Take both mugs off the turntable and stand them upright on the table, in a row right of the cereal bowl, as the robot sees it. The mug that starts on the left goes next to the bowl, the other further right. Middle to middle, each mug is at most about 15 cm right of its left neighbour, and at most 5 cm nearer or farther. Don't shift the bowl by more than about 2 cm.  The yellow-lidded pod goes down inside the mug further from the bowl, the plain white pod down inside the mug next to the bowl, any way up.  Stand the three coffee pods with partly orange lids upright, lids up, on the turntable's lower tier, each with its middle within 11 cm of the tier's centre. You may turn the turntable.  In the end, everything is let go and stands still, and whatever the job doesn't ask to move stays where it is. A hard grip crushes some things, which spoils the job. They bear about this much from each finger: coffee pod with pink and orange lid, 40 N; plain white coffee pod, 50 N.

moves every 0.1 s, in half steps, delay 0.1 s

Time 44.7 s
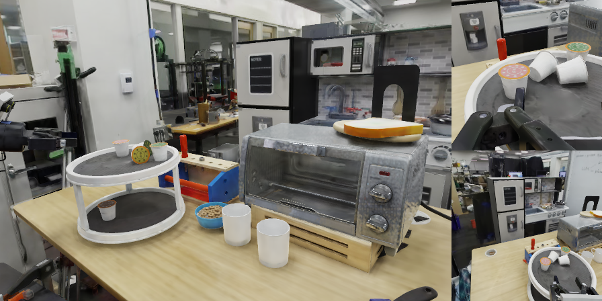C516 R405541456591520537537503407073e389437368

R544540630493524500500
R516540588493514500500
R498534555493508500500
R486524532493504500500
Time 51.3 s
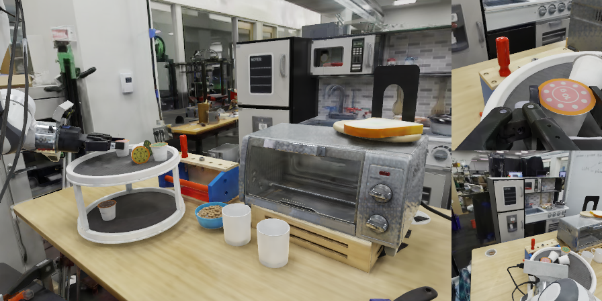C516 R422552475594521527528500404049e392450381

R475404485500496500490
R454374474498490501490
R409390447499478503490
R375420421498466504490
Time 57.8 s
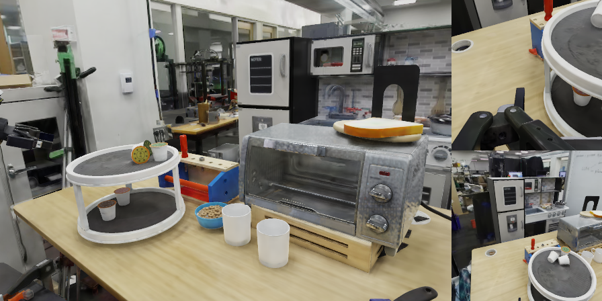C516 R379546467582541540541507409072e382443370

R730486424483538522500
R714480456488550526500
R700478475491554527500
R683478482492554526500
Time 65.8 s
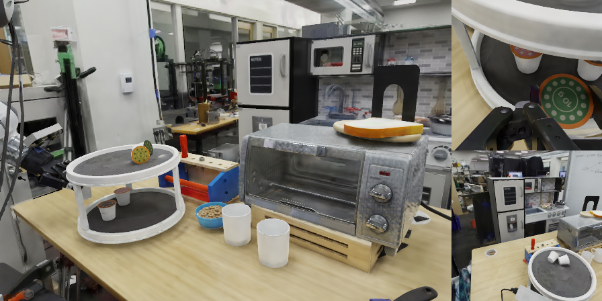C516 R394582463581558497496501400048e385464387

R558556488498520501490
R526544493499512503490
R507532496499508503490
R495522496498506501490
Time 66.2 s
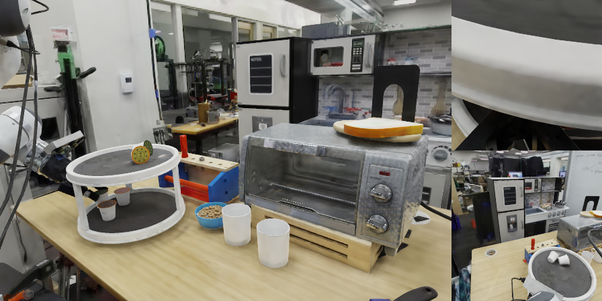C516 R404588461581558490487500401048e389467389

R493516497498506501490
R493516497498506501490
R493516497498506501490
R495514499
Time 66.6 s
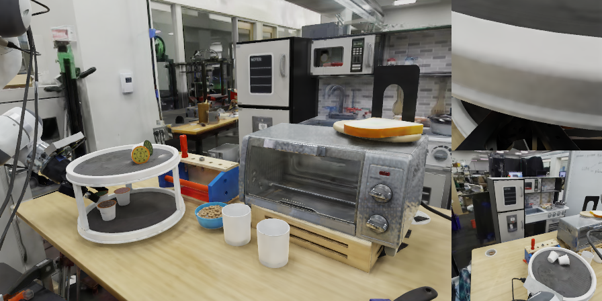C516 R404589461580559489486500401048e389467390

R497510499
R498506501
hold
hold
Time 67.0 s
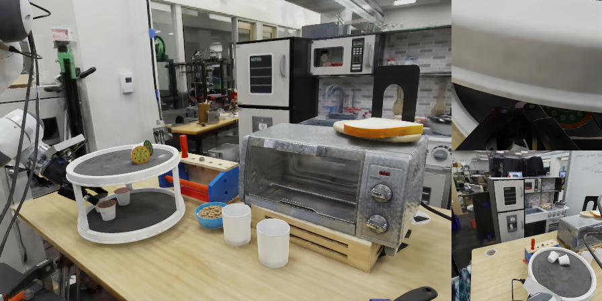C516 R404591461580559487484500401048e389469390

R501498497
R501498497
R501498497
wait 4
R502498499500500500524
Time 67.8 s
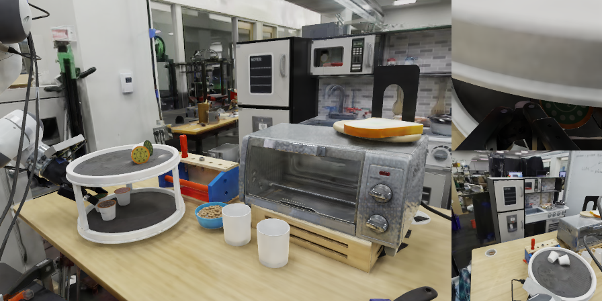C516 R403591461580559487484500401048e389470390

R502498499500500500524
R502498499500500500524
R502498499500500500516
R502498499500500500507
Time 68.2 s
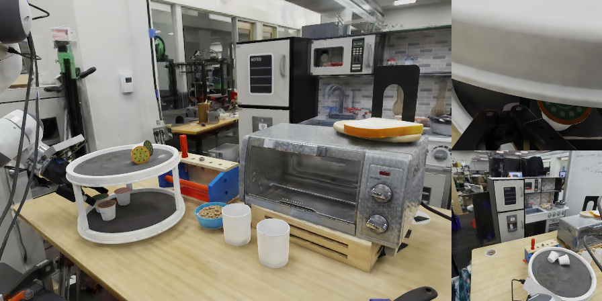C516 R404591461580559487484500401069e389470390

hold
hold
R472490503500498500506
R444484508500498500506
R405460513499480491505
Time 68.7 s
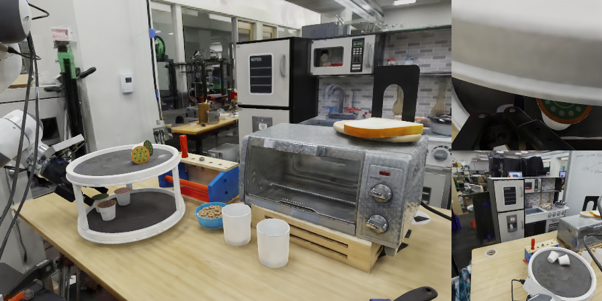C516 R403590461580559487484500401076e387470390

R374440520499462482500
R379408501500446477500
R397380481500436477500
R444356450501440486500
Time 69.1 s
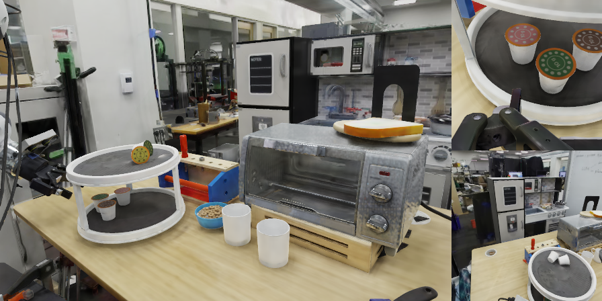C516 R383581462586551504505500400079e379465384

R488338426501446495500
R536334420507460515500
R566338420512470535500
R591368442521488553500
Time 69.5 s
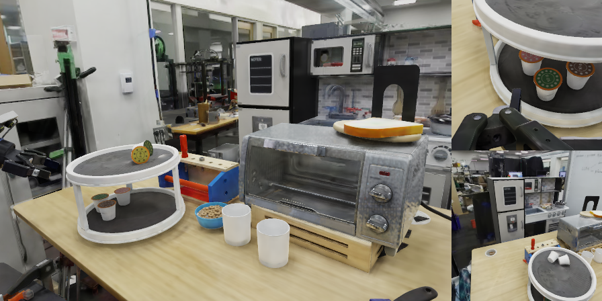C516 R378563455584550521523502403079e380448373

R606396459526504566500
R608432477530516573500
R602458487531526575500
R590474494531530575500
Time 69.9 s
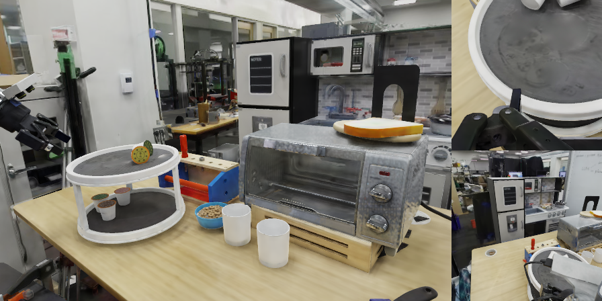C516 R393547454566570526517519403079e397426357

R580480501530532573500
R572482503530534573500
R569480505530534573500
R561480500527530568500
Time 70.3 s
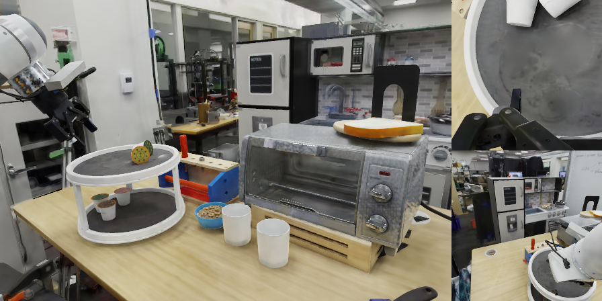C516 R407545457542587527489535407079e408420347

R557480498526526562500
R545482494521520550500
R536484490519516542500
R526486489516512535500
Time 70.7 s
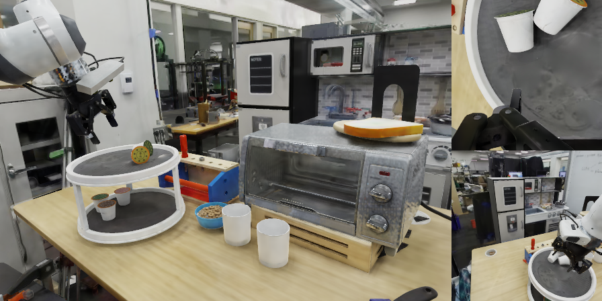C516 R417543458518593532462537415079e413418343

R522486489516510530500
R521486488516508526500
R523484488515506521500
R524484485514506519500
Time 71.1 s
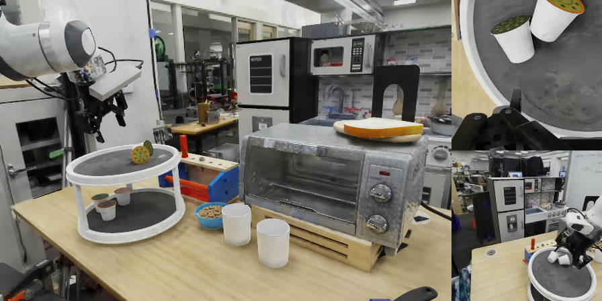C516 R421543458505593537449534421079e414417341

R524484485513506518500
R522484486513506518500
R525484487514506515500
R528484488514506515500
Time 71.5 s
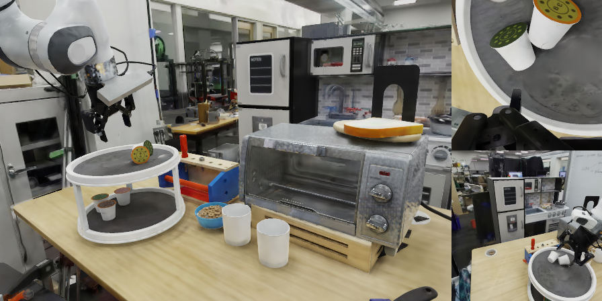C516 R424542457494591542439530427079e414417340

R529484487514506515500
R530484489513508518500
R532484490511508519500
R533482489513508525500
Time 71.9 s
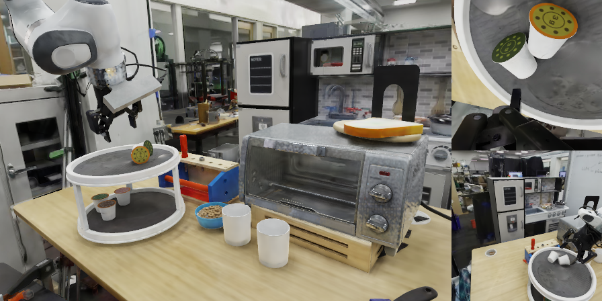C516 R428542455488587547431527433079e415417339

R538482489515510528500
R549480480520516537500
R556480473522520543500
R563488462524524551500
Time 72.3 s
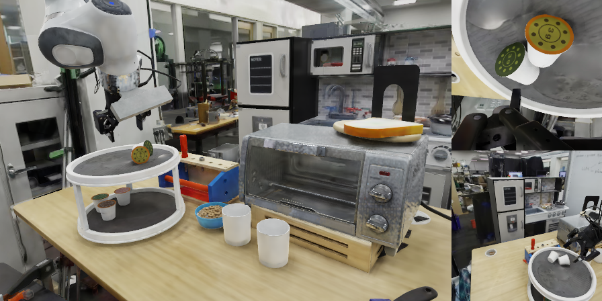C516 R432542453478582553422518440079e416417338

R569498451526526554500
R555528452520520541500
R540556457514514527500
R517552473507506512500
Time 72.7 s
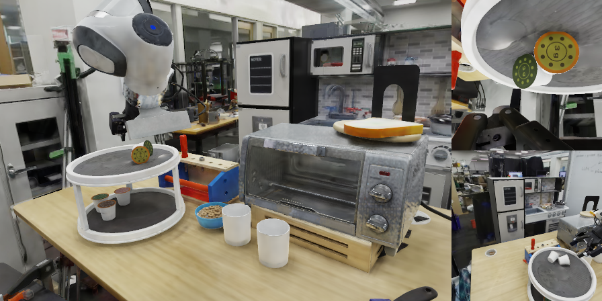C516 R442543447465565567411501454079e421417337

R503540486
R500524493
R504510495
R507504496
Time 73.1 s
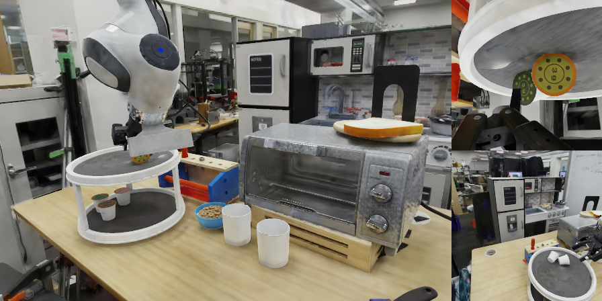C516 R441548446464564568411498454079e422418340

R507504496
R507504496
R507504496
R505504497
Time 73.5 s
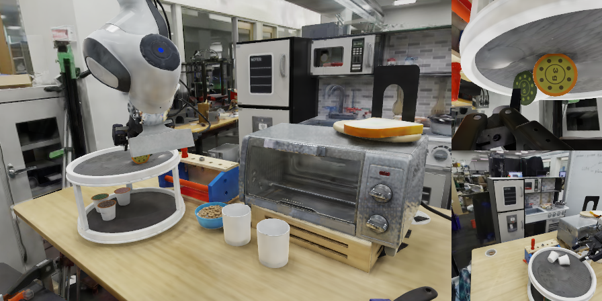C516 R442548446464564568411500454079e422418340

R501504497
R499504498
R497504499
hold
